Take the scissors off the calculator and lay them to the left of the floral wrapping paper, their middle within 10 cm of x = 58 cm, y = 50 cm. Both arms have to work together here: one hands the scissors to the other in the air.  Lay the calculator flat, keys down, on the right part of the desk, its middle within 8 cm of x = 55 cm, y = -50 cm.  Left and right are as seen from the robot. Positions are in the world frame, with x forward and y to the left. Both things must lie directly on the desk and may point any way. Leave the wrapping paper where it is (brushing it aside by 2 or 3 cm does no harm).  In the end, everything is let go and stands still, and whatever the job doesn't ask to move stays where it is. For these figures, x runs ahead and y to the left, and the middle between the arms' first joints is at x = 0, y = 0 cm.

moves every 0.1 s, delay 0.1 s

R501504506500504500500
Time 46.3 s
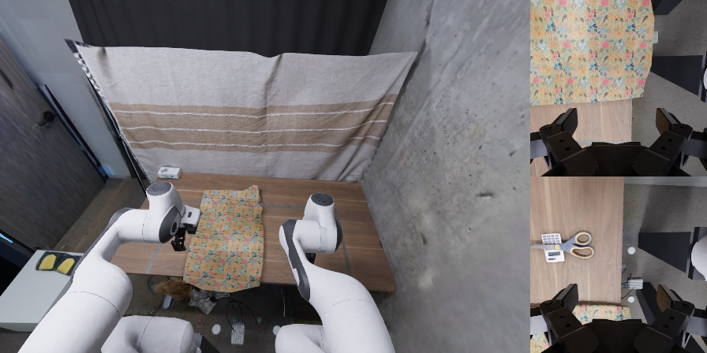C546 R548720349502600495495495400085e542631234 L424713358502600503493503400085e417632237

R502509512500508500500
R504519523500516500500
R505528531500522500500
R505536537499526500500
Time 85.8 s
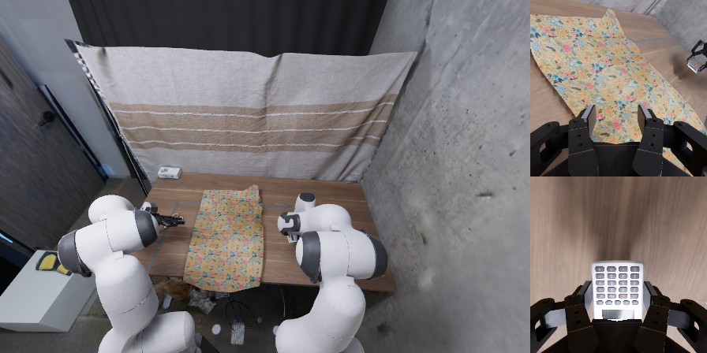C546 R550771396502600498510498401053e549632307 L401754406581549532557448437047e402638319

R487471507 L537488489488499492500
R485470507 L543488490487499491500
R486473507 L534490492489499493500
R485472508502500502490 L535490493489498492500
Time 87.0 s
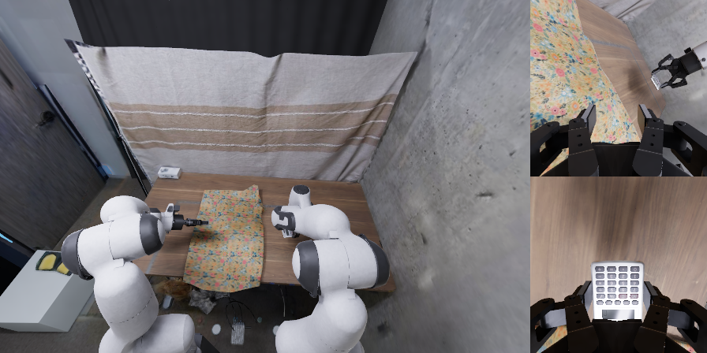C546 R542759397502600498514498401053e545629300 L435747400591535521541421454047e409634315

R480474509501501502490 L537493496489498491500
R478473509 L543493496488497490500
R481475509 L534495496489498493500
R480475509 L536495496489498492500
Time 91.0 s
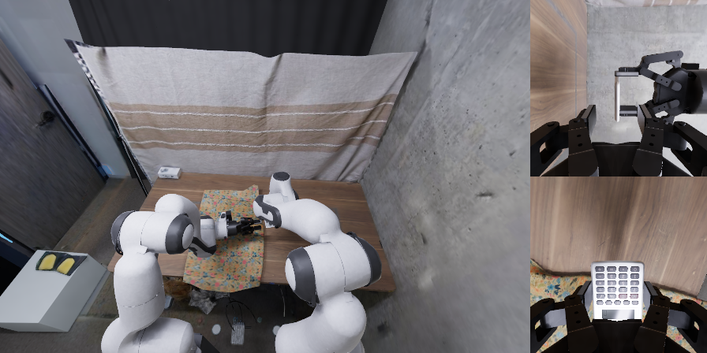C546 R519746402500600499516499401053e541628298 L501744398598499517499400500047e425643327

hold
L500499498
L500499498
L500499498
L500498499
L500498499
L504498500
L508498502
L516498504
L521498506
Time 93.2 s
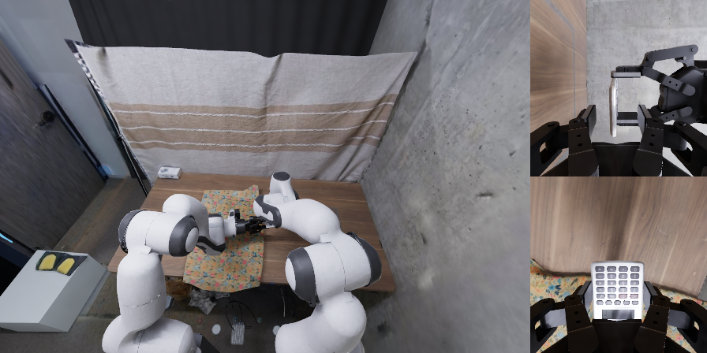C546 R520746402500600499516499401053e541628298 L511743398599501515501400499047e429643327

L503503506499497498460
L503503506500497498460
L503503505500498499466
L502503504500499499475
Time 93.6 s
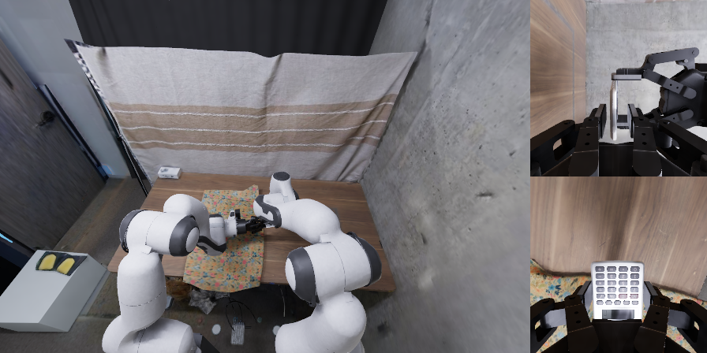C546 R520746402500600499516499401053e541628298 L512744399599500517500400500016e429643328

L500501503501500500485
L500499502501500499493
L499499502501500499493
R498500498 L498499501501500499493
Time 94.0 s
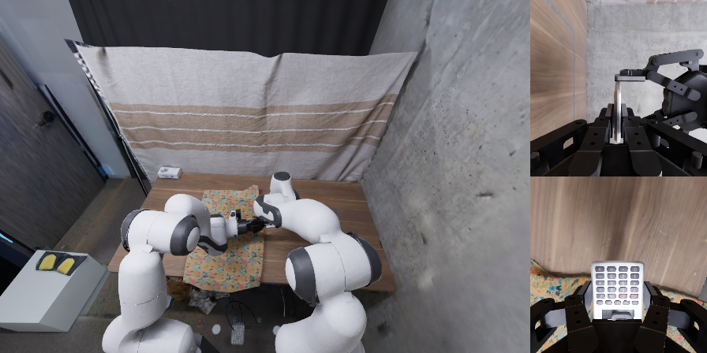C546 R520746403500600500516500401053e541628298 L513744400599500517500400500007e429644328

R498500498 L498499501
R498500498 L498499501
R498500498 L498499501
R498500498 L498499501
R499500498499499500531 L498499501
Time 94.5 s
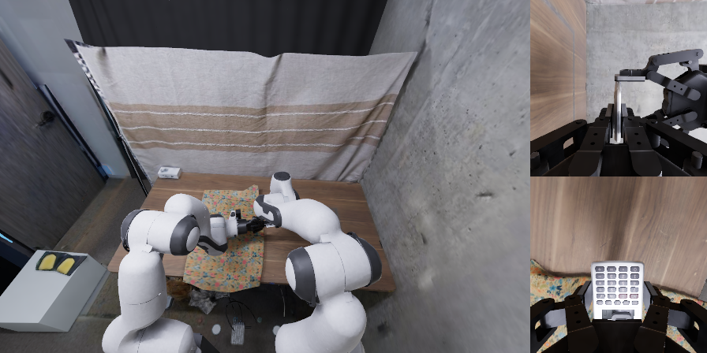C546 R520746403500600500516500401053e541628298 L513744400598500517500400500007e429644328

R499501498499499500532
R499501498499499500532
R500500499499500500524
R501499500500500500515 L502499496
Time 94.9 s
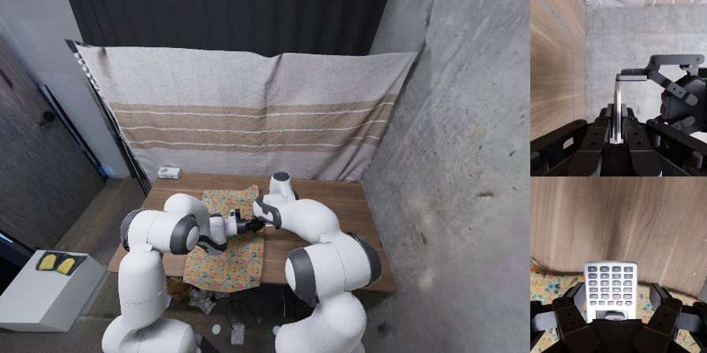C546 R519746402500600500517499401078e541628298 L512744402598499518499400499007e428645329

R502499500500501500506 L503499494
R502499501 L503499494
R502499501 L502499495
R502499500 L502499495
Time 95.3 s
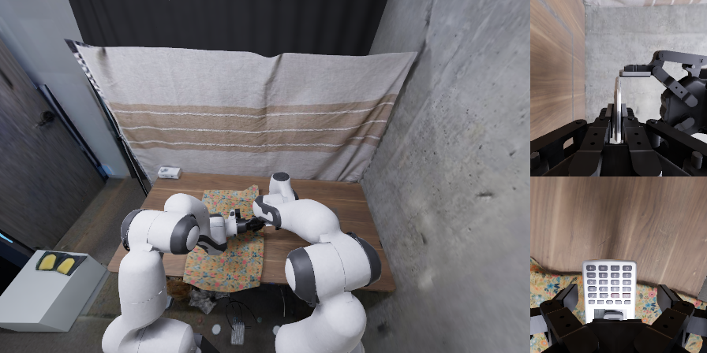C546 R519746402500600500517499402085e541628298 L512744401598498518499400499007e428645329

R502499501 L501500496
R502499500 L500500496
R502499500 L499500497
L498500498
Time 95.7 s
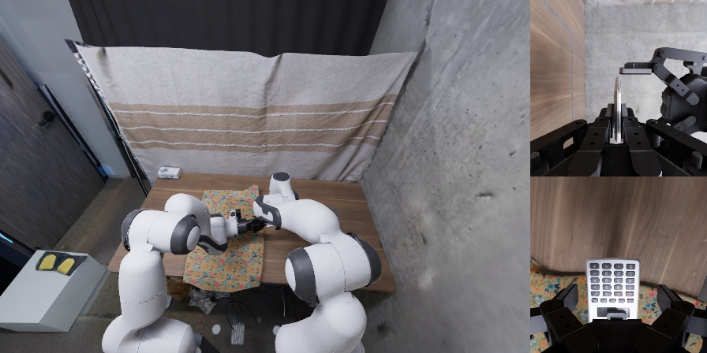C546 R519746402500600500517500401085e541628298 L513744401598498517499400499007e429645329

L498499498488500499493
L498499499476500496493
L498498499456500493493
L498498500441500490493
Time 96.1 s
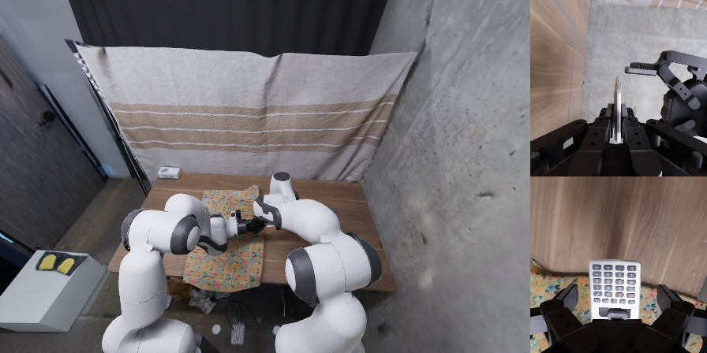C546 R520746402500600500517500401085e541628298 L513745400598499517495402519007e428645329

R499501500 L498498500431500488493
L498498500428500487493
L498499501446500491493
L498500501444500491493
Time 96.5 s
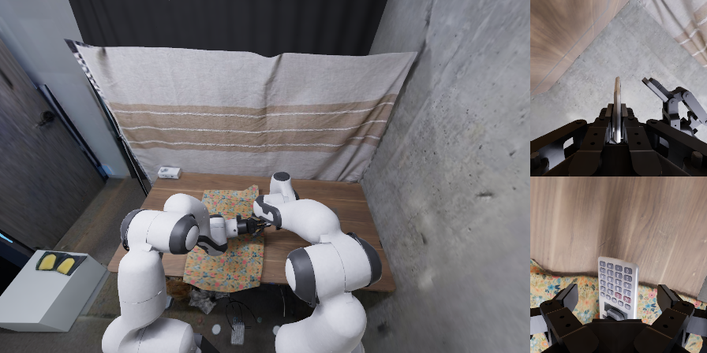C546 R520746402500600500517500401085e541628298 L513744400598499518486431571007e428645329

L498501501437500490493
L498502501431500489493
L498503502447500492493
L498503502444500492493
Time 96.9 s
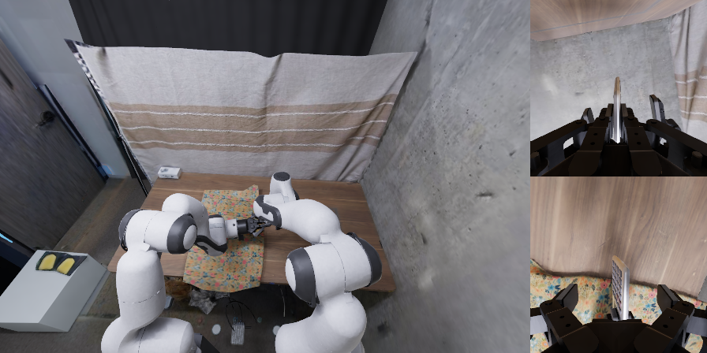C546 R520746402500600500516500401085e541628298 L513743401598498518482492598007e426645329

L498504502437500491493
L498504502430501490493
L498504502446501493493
L498504503444500492493
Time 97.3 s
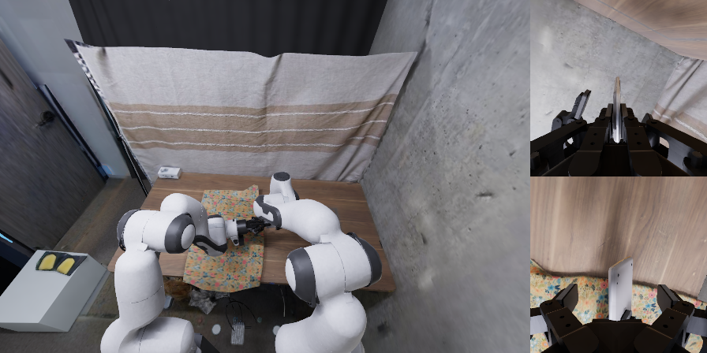C546 R520746402500600500516499401085e541628298 L512744400599498517486551585007e425645329

L499505503437500491493
L499505503433500490493
L499505503433500490493
L499505503445500492493
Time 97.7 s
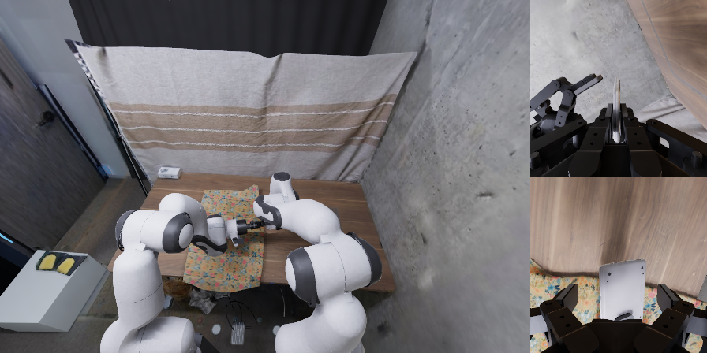C546 R520746402500600499516499401085e541628298 L512744400599499517495593537007e424644329

L498505503457500494493
L498505503473500498493
L498506503484500500493
R499501501500499500460 L499506503492500501493
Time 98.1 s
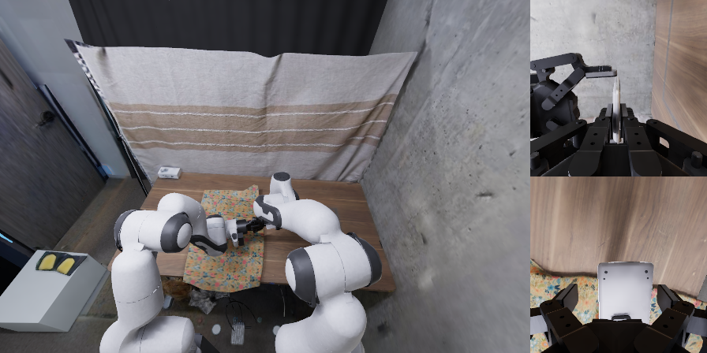C546 R520746402500600499516499401085e541628298 L512744400599498516501600506007e423644329

R499501501500499500460 L499505503495500502493
R500501501500500500460 L499505503497500502493
R500501501500500500460 L499505504497500502493
R501500503501500500460 L501502502
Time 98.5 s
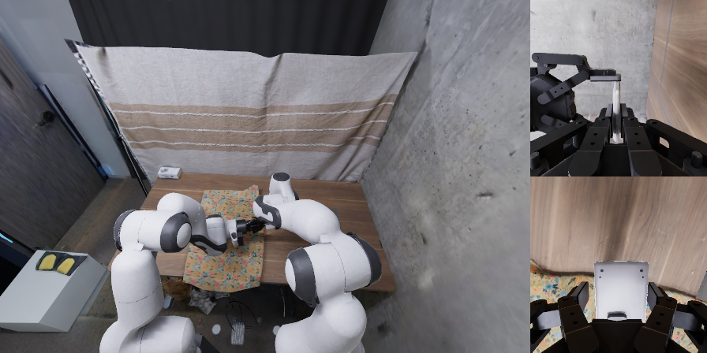C546 R519746401500600499517498401054e541628298 L511746401598501518499600501007e423644330

R503499505501500500460 L504499499
R503499505501500500460 L504499499
R503499505501500500460 L504499499
R502499504 L503499499
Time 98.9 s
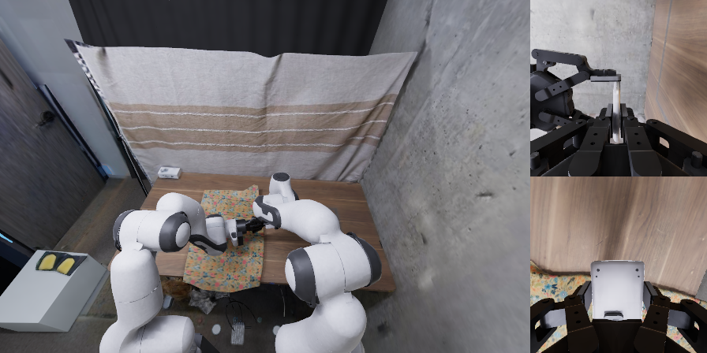C546 R519746401500600499516498401054e541628298 L512746401599501517499600501007e422645330

R501499504 L502499499
R500499504
R500499504
R499499504 L500499498
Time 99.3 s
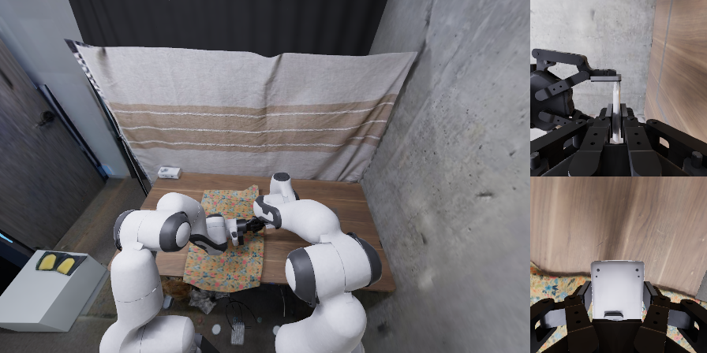C546 R520746401500600499516499401054e541628298 L512746401599501517499600500007e422645330

R499500503 L500499498
R499500503 L500500498
R499500503 L500500498
R499500503 L500500498
R499500503 L500500498
R499500503 L500500498
R499500503 L500500498
R499500503 L500500498
R499500503 L500500498
R499500503 L500500498
R499500503 L500500498
R499500503 L500500498
R500500503 L500500498500500500531
R500500503 L500500498500500500531
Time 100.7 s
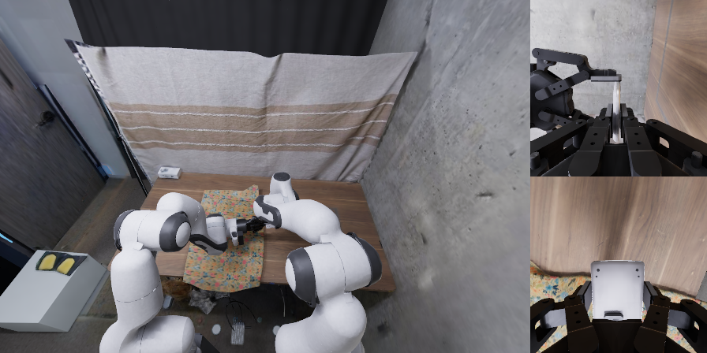C546 R520746401500600499516499401054e541628298 L512745402599501517499600500009e422645330

R500500503 L500500498501500500530
R501502495 L497500502502498500521
R502503491497500499490 L494500506502497500512
R502503490497500499490 L494499507502497501500
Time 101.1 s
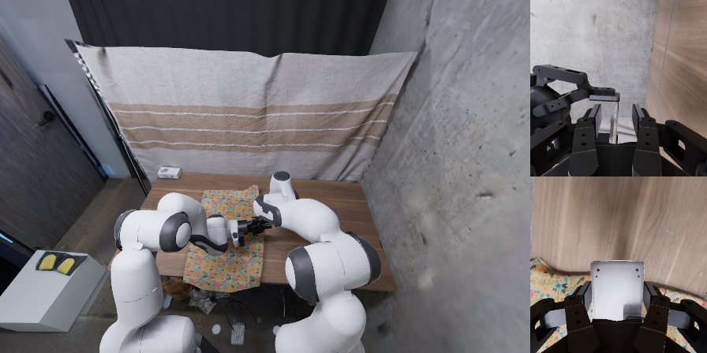C546 R519746405500600502517502401053e541629299 L514746399599501514500600498037e422645330

R502501490497500499490 L494499507502497500500
R502500491 L496499506502498500500
R502499493 L498498505502498500500
R501499495 L499498503
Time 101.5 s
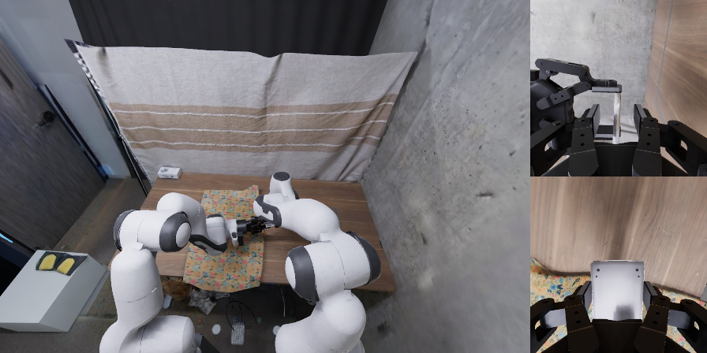C546 R519747403500600500517500401053e541629299 L512746400599501516499600499039e422645330

R501498496 L500499502
R501498497
R501498498
R512498500
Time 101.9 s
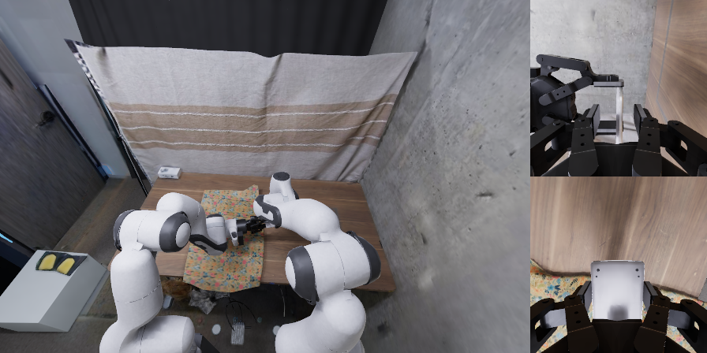C546 R520747403500600499517499401053e541629299 L512745401599501517499600500039e422645330

R523498502
R537499504
R547501505
R551502506
R537502504
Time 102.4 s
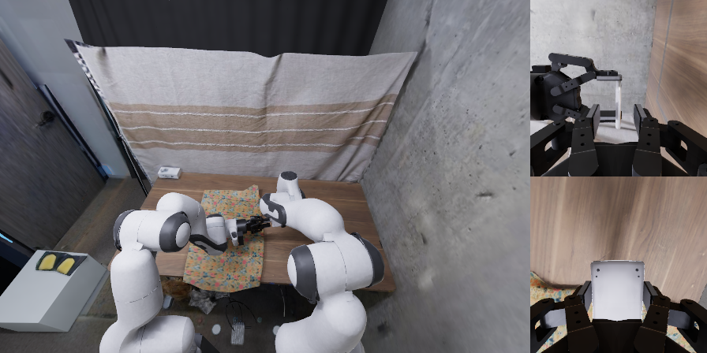C546 R530746404501600499517499401053e543629299 L512745401599501517499600500039e422645330

R535503504 L501500499500500500540
R535505504 L501500499500500500540
R540506505 L501500499500500500540
R533506505 L501500499500500500535e494501501
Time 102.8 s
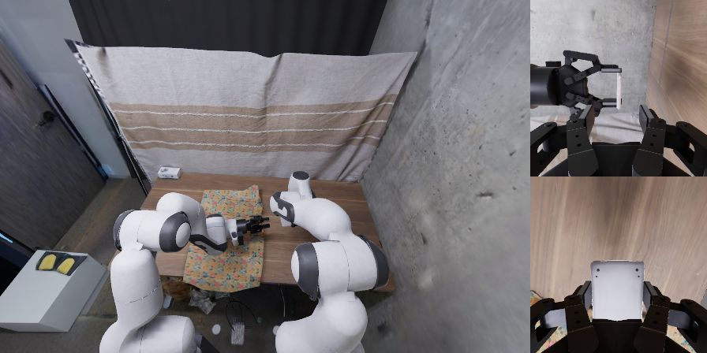C546 R542747405501600499517499401053e545629299 L512745401599501517499600500055e422645330

R535508506 L501500499500500500526e494501502
R536511506 L500501500500500500517
R541513508 L498503501500500501508
R533512508 L499504502
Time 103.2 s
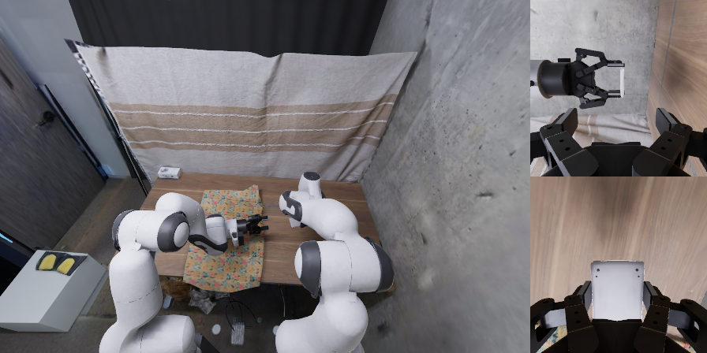C546 R554747404501600498517498401053e547629299 L512744401599499517500600500085e421645330

R535514510 L500505501
R536515513 L501504501
R541516514 L501503500
R533514515 L501502501
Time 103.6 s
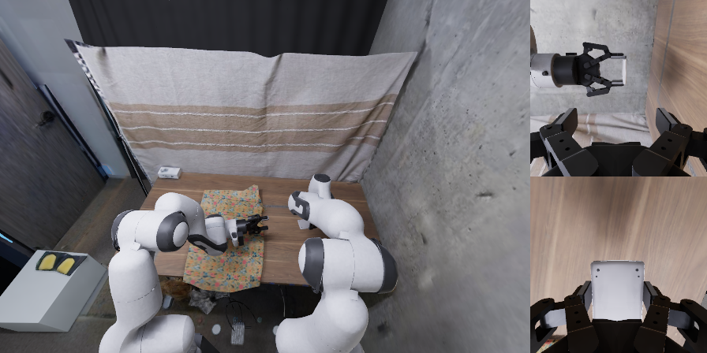C546 R566750403501600498517497401053e550629301 L512745401598500517500600500085e421645330

R535516515
R537518515
R542520515
R534518515 L500500502e494502502
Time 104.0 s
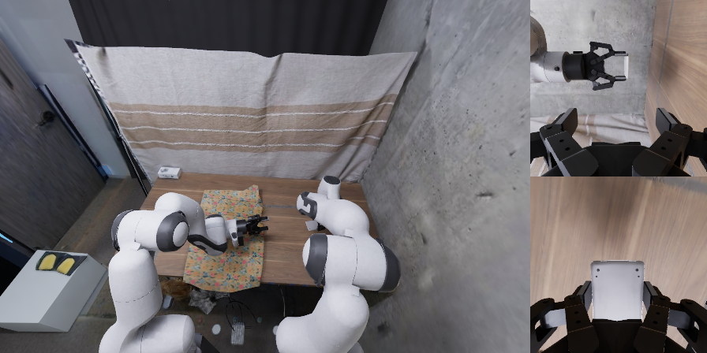C546 R577753403501600497517497401053e553631303 L512745401599501517499600500085e420645330

R536520515 Le493502502
R537522515
R541524515
R533521514
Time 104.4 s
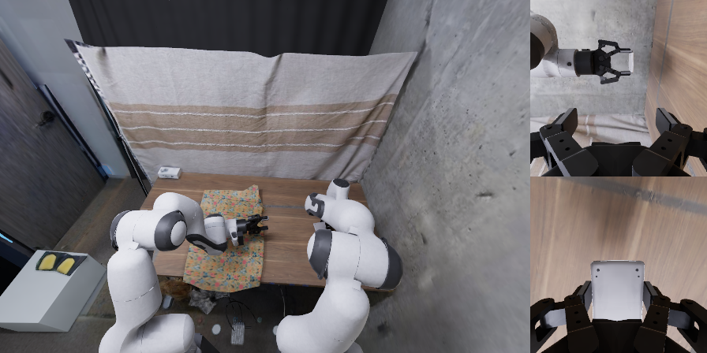C546 R587757403501600497517497401053e556633306 L512745401599501516499600500085e419645330

R534525514
R535528514
R539531514
R532527513
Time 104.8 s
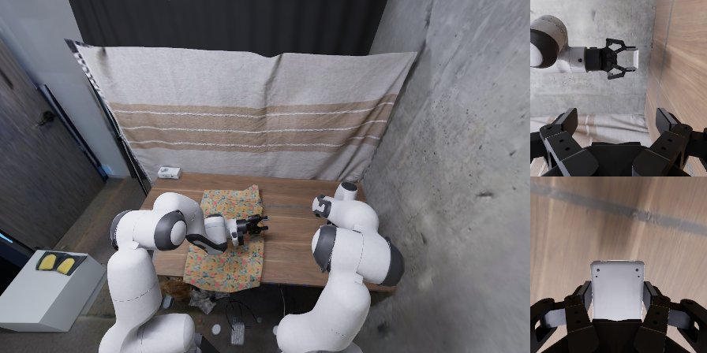C546 R598763402501600497517497402053e561636310 L512745401599501516499600500085e419646331

R531531513
R530535513
R531540513503500501490
R525534514 Le494501501
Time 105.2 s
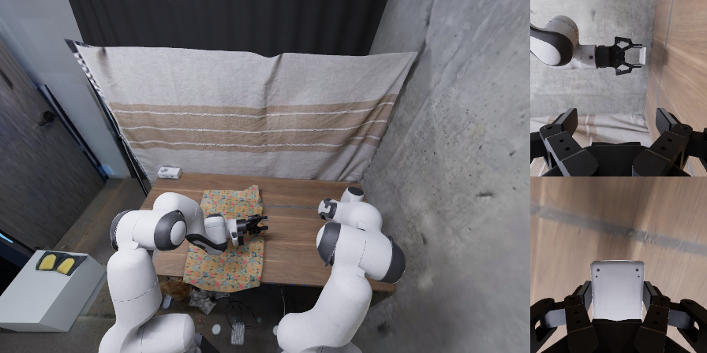C546 R605769401501600497517497402053e565639314 L512745401599501516499600500085e419646331

R522539513503501501490 Le493501501
R519544514503501501490
R516545514503501501490
R513544513503501501490
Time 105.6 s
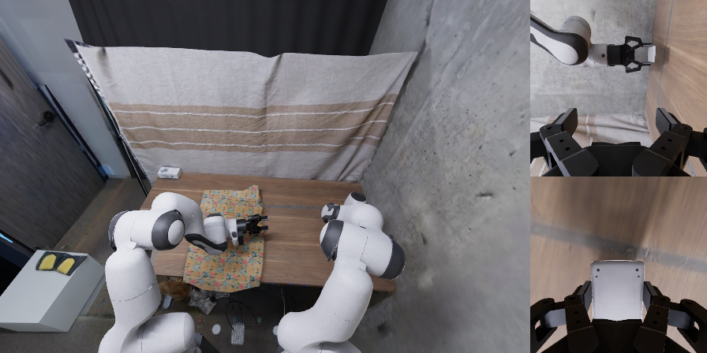C546 R611780401501600497518497402053e569645319 L512745401599501517499600500085e417646331

R510540513503501501490
R508532514503501501490
R506525514503501501490
R506517513503501501490
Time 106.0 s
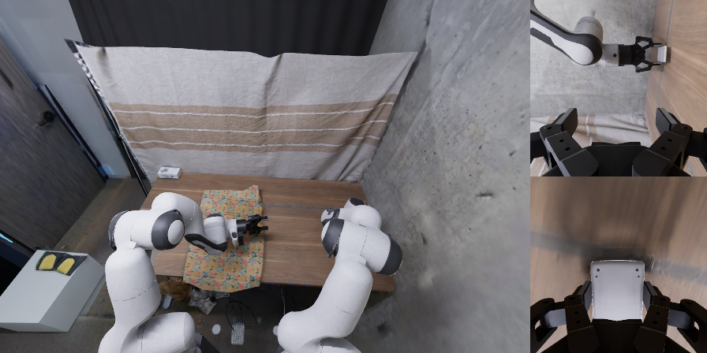C546 R613788401501600497518497402053e571649323 L512745401599501516499600500085e417646331

R506511513503501501490
R505508512503501501523
R505507512503501501523
R505508511503501501523
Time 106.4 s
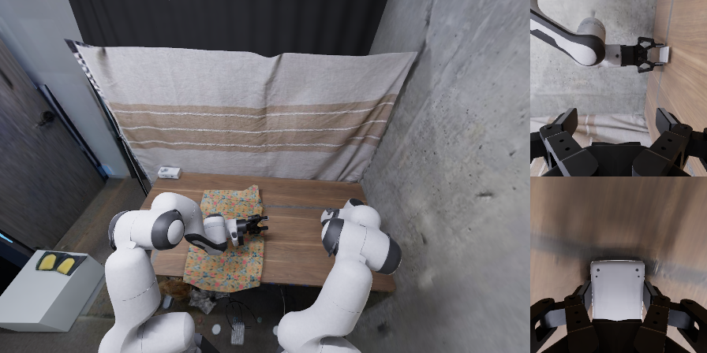C546 R613790402501600497518497402060e572651324 L512745401599501516499600500085e417646331

R504508510503501501516
R504508508502501501507
R503507506
R501504504
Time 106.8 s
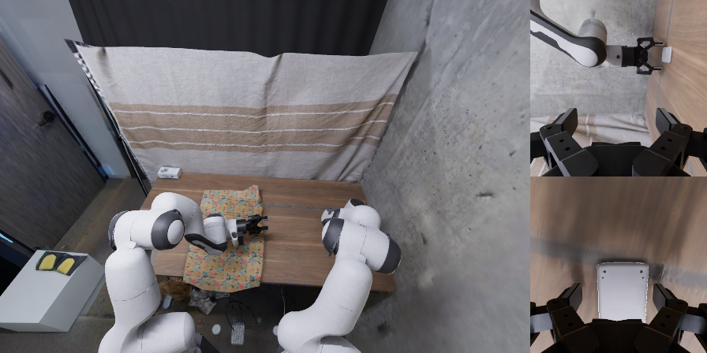C546 R614791404500600499517499401077e573652325 L512745401599501516499600500085e417646331

R500501502
hold
R499498500
R499498500
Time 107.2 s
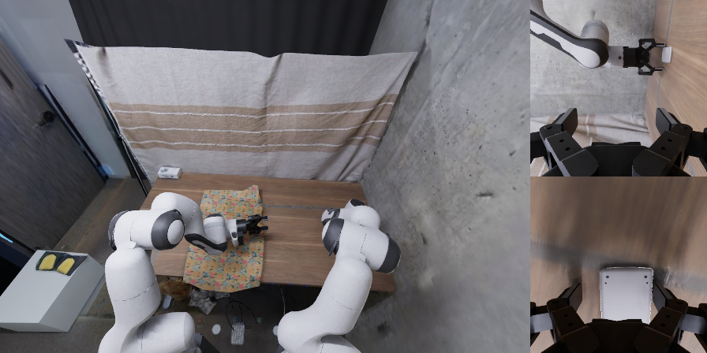C546 R614792405500600499517499401076e573653325 L512745401599501516499600500085e417646331

R498498499
R498490499
R498482499
R498471498500500500508
R498465497500500500508
R497464494499500500506 Le494501501
R495467491 Le493501501
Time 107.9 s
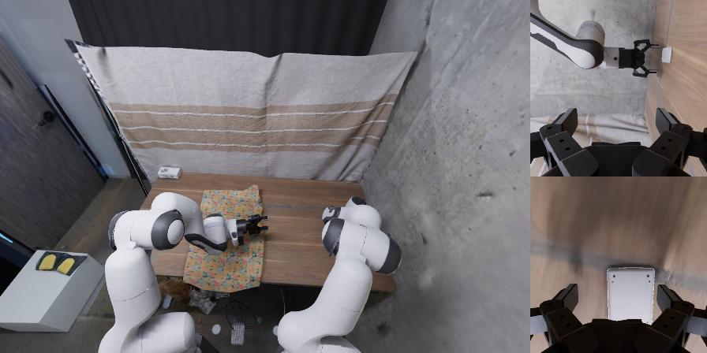C546 R616786407501600501517501401085e572651324 L512745401599501516499600500085e417646331

R494473489
R493481488
R493484487497500501500
R493486487497500501500
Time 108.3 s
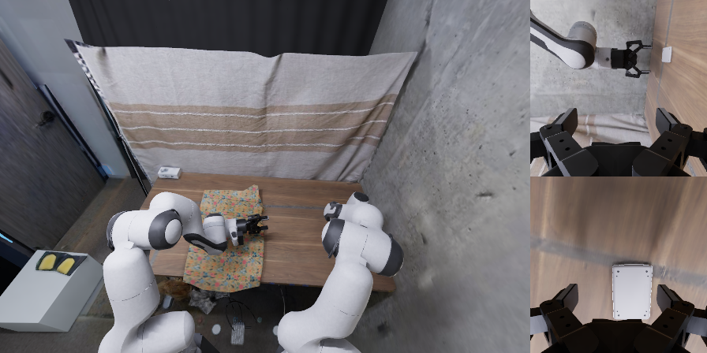C546 R616780408502600502517501401085e571648321 L512745401599501516499600500085e416646331

R493486487
R493485488
R493484488
R493485488
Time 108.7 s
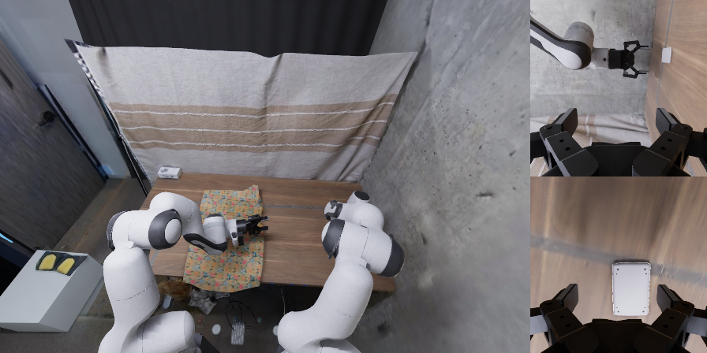C546 R616777408501600501517501401085e571647320 L512746401599501516499600500085e415646331

R493488487
R493491487
R493494487
R493495487
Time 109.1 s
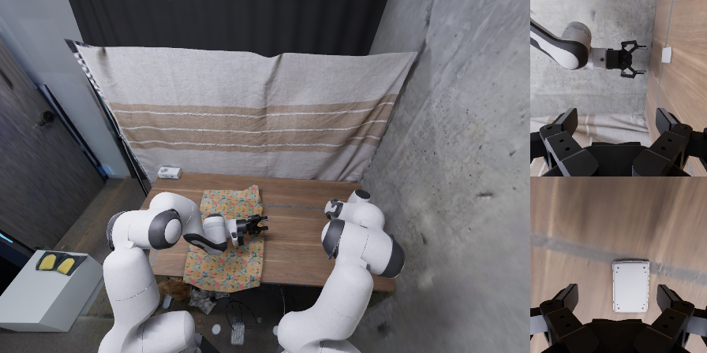C546 R616776408501600501517501401085e570646320 L512746401599501516499600500085e415646331

R493495487
R495494490
R496495493
R498496496
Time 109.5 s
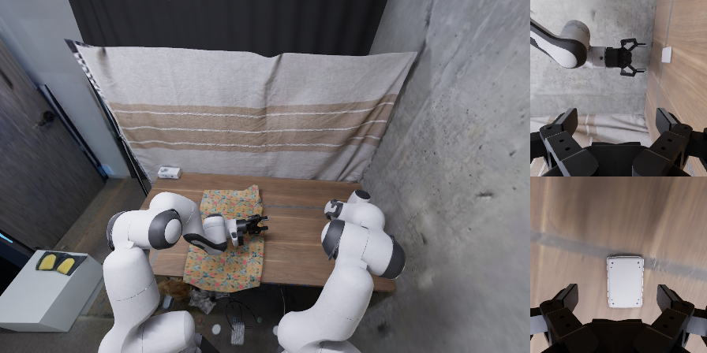C546 R614775405500600500517499401085e570645319 L512745401599501516499600500085e415646331

hold
hold
R501502501
R501502502
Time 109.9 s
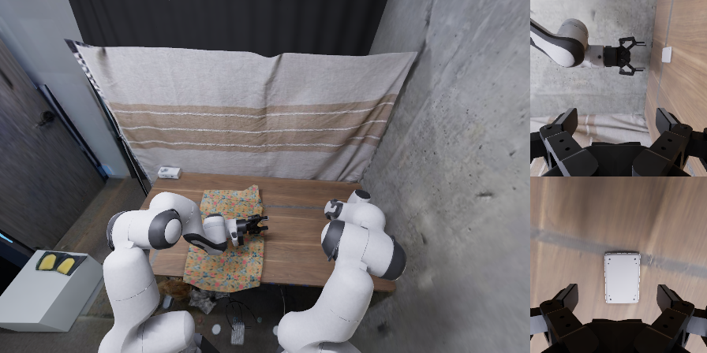C546 R613774404500600499517499402085e569644318 L512745401599501516499600500085e415646331

R502502502
R502502502
R502502502
R502502502
R502502502
R502502502
R502502502
R502502502
R502502502
R502501502
R502501502
R502500502
R502500502
hold
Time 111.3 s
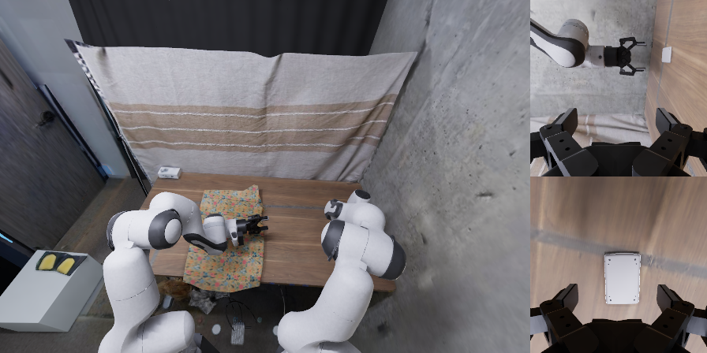C546 R614774404500600499517499401085e569644318 L512745401599501516499600500085e415646331

hold
hold
hold
hold
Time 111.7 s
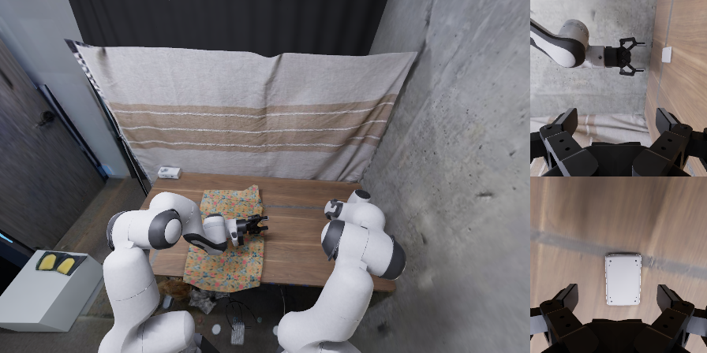C546 R614774405501600499517499401085e569644318 L512745401599501516499600500085e415646331

done
